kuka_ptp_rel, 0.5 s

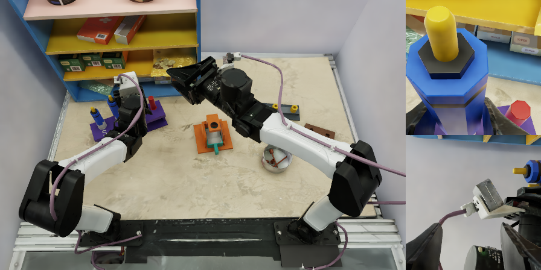R joints 46 91 74 14 2 82, 341 92 356, 72 69 -6, 4 -13 -99, 45. L joints -22 79 39 27 -36 -9, 405 250 183, 94 27 -20, 28 -96 2, 34. Camera -165 22 949, 49 0 -87, -1 -100 0

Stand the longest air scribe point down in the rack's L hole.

R: GRIP(44.9)
L: PTP_REL {A1 0.01, A2 0.11, A3 -0.14, A4 0.34, A5 0.03, A6 0.04}
L: GRIP(0.0)
